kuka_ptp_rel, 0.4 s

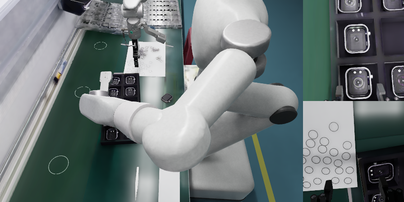R joints 98 46 -123 -109 -15 -27 59, 336 -169 105, -3 2 -100, -4 100 2, 65. L joints -80 50 112 -90 -47 18 -36, 411 145 67, 7 -51 -86, -99 -15 0, 48. Camera 199 689 818, 5 -64 -77, -100 -8 0

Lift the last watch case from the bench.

R: PTP_REL {A1 -3.12, A2 -3.09, A3 1.05, A4 -4.58, A5 5.76, A6 15.80, A7 2.05}
R: GRIP(66.1)
L: GRIP(46.7)
